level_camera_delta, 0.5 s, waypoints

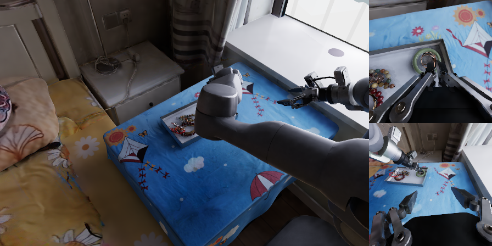R 387 725 774, -62 57 54, 66 0 75, 88. L 142 869 893, -4 85 53, 95 -13 29, 8. Camera 904, 0 75 66, 100 0 0

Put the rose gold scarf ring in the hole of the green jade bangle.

L496504492499499500492
